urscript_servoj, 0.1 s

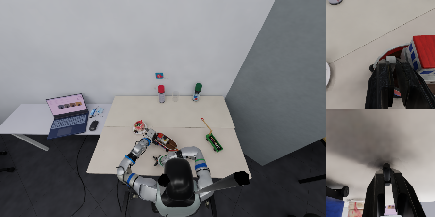R joints -87 -12 95 1 -59 -23 48, 221 115 15, 31 36 -88, -77 64 0, 9. L joints -49 64 -39 -5 -70 32 -2, 384 127 114, 71 -49 -51, -57 -82 -1, 11. Camera -72 47 1008, 63 2 -78, 0 -100 -3
servoj([-1.5239, -0.2113, 1.6579, 0.0241, -1.0283, -0.3951, 0.8368]) # right
rq_move(227) # right
servoj([-0.8473, 1.1236, -0.6815, -0.0840, -1.2183, 0.5566, -0.0387]) # left
rq_move(220) # left

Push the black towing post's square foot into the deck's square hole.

servoj([-1.5239, -0.2138, 1.6586, 0.0241, -1.0298, -0.3945, 0.8301]) # right
rq_move(255) # right
rq_move(255) # left
